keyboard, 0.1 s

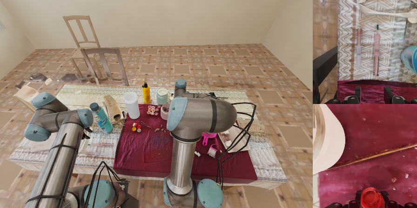R 145 901 671, 0 100 -1, -10 -1 -99, 32. L -414 697 365, 21 98 0, 0 0 100, 38. Camera 929, -2 77 64, 100 3 0

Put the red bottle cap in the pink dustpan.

R> d15 r9 s14 e1 x32 L> x1
